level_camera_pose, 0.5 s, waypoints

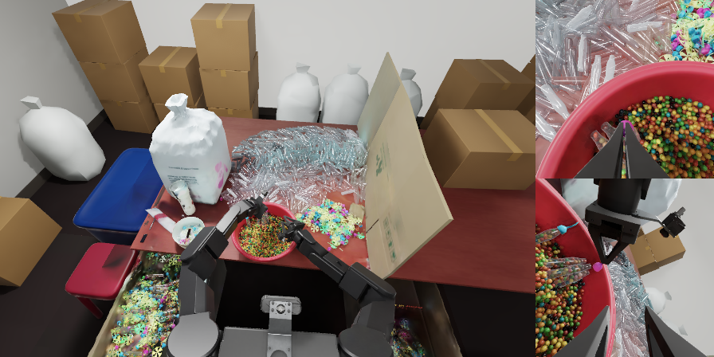R 75 1010 658, -55 9 83, 35 -88 33, 31. L -18 1055 763, 51 69 51, 70 1 -71, 1. Camera 1206, 0 74 68, 100 0 0
R519752414445509583535412533031 L496764441551569551570501429001

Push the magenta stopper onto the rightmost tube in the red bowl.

R519752415445509583535412533032 L496767440552569550570499429000
